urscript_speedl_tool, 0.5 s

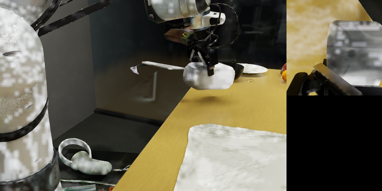R 221 225 839, 22 97 11, -40 -2 92, 84. Camera 344, 0 35 94, 100 0 0

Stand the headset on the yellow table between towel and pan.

speedl(in_tool([-0.070, 0.004, 0.120, 0.07, 0.02, 0.27]), a=5)
rq_move(127)
